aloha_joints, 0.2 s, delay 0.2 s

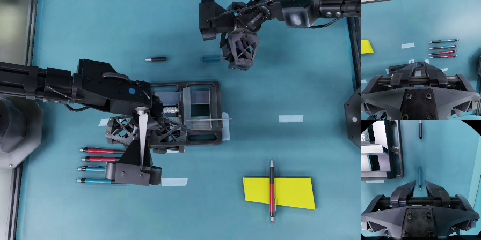R joints -30 14 25 16 36 -42, 180 -83 50, 0 33 -94, 100 0 0, 27. L joints -2 11 14 -18 67 103, -71 92 105, -28 6 -96, 14 99 2, 22. Camera -156 1 782, 22 3 -98, -1 -100 -4
[-0.030, 0.195, 0.250, -0.312, 1.170, 1.793, 0.31, -0.519, 0.246, 0.429, 0.285, 0.620, -0.731, 0.38]

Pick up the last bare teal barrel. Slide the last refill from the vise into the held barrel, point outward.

[0.047, 0.197, 0.244, -0.340, 0.972, 1.230, 0.32, -0.519, 0.246, 0.429, 0.285, 0.620, -0.731, 0.39]
